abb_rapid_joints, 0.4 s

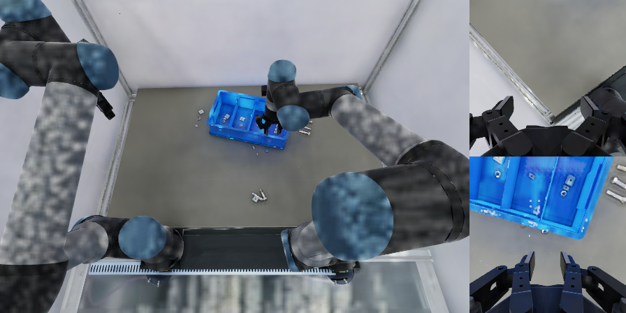R joints -170 -93 121 -119 -90 9, 395 -99 169, 0 0 -100, 1 -100 0, 35. L joints -185 -115 101 -76 -91 35, 314 409 415, 1 -2 -100, -64 -77 1, 85. Camera -150 12 967, 48 3 -88, 0 -100 -4
T_ROB_R: MoveAbsJ [-170.2,-92.6,121.4,-118.7,-89.8,9.2], vmax, fine, tool0;
T_ROB_R: g_MoveTo 34.8;
T_ROB_L: MoveAbsJ [-184.9,-114.7,100.8,-76.3,-90.9,35.0], vmax, fine, tool0;
T_ROB_L: g_MoveTo 84.9;

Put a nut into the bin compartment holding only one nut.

T_ROB_R: MoveAbsJ [-167.1,-99.2,121.8,-112.5,-89.7,32.4], vmax, fine, tool0;
T_ROB_R: g_MoveTo 34.7;
